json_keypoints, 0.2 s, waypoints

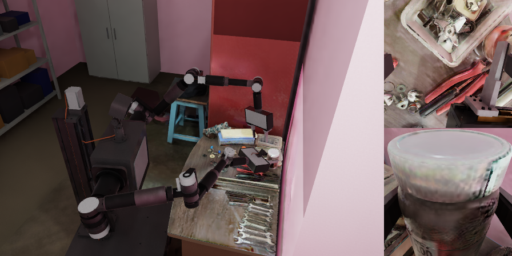R 813 143 87, 85 49 -21, 50 -86 0, 59. L 750 232 145, 17 -9 -98, 68 -72 18, 78. Base. Camera 532 -1170 1146, -9 82 -56, 99 11 0
{"right": {"points": [711.8, 84.3, 112.3, 793.5, 177.3, 86.9, 833.1, 109.2, 87.3]}, "left": {"points": [730.3, 242.4, 262.9, 783.5, 196.7, 153.9, 717.3, 266.8, 136.2]}, "base": [0.0, 0.0, 0.000]}

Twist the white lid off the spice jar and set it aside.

{"right": {"points": [711.1, 83.9, 122.9, 803.3, 158.9, 97.9, 822.1, 126.5, 97.9]}, "left": {"points": [726.1, 244.4, 270.6, 774.5, 197.6, 159.7, 712.1, 272.3, 144.7]}}
